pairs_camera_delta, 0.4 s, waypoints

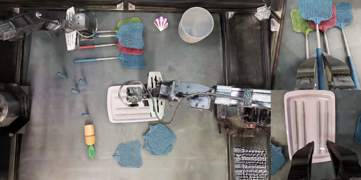R 34 22 783, -37 9 92, -5 -100 8, 25. L -163 -215 819, 67 5 74, 2 100 -8, 11. Camera 854, 4 -10 -99

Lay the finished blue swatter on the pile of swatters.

R: position x=+0 y=+0 z=+0 rotation rx=-0.2 ry=+0.2 rz=+0.3 grip=+1 | L: position x=-1 y=-7 z=+4 rotation rx=-0.9 ry=+0.1 rz=-2.6 grip=-11
